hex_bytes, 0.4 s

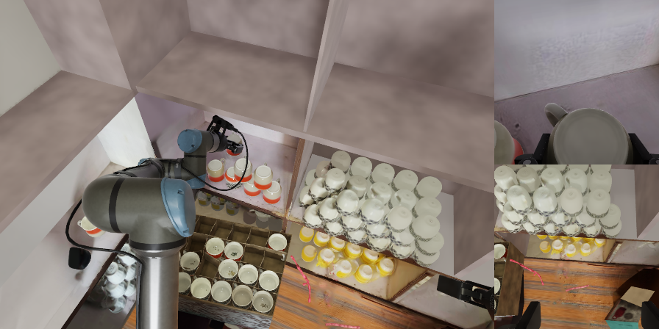R 408 593 173, 12 88 46, 96 2 -30, 88. L -51 933 852, 46 66 59, 79 0 -61, 68. Camera 1002, 0 78 62, 100 0 0

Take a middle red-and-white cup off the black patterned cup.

80080080080080080000077A8088747FF7F5804800
